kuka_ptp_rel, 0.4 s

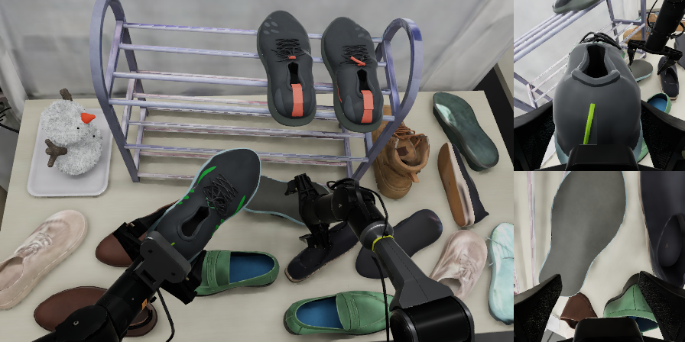R joints 9 92 -58 18 45 69, 329 -187 131, 24 25 -94, -91 -29 -31, 99. L joints -64 61 -49 50 38 -36, 222 66 324, 76 -46 -46, -63 -68 -37, 94. Camera -3 6 1046, 43 -10 -90, -5 -99 9

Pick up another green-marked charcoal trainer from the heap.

R: PTP_REL {A1 1.73, A2 1.03, A3 -1.03, A4 -2.48, A5 1.62, A6 -7.51}
R: GRIP(99.8)
L: PTP_REL {A1 4.53, A2 0.95, A3 -5.28, A4 1.63, A5 -1.58, A6 -1.86}
L: GRIP(52.3)
